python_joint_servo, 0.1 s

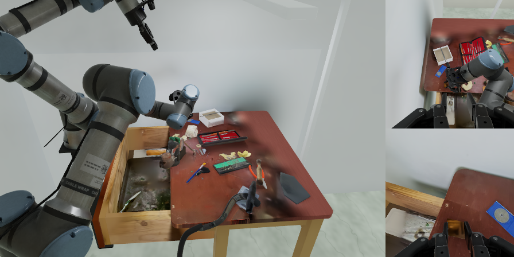R joints -32 -144 -74 -27 116 -43, 461 404 18, -17 56 -81, 96 29 0, 28. L joints -44 -53 -110 -86 71 42, 373 371 426, 47 0 -88, 0 -100 0, 35. Camera 386 -820 742, 11 84 -53, 99 -12 1
right.servo_j([-0.555, -2.506, -1.297, -0.466, 2.031, -0.751])
right.gripper.move(0.028)
left.servo_j([-0.770, -0.929, -1.927, -1.494, 1.232, 0.732])
left.gripper.move(0.035)

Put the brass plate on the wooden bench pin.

right.servo_j([-0.550, -2.419, -1.408, -0.403, 1.989, -0.659])
right.gripper.move(0.000)
left.gripper.move(0.034)
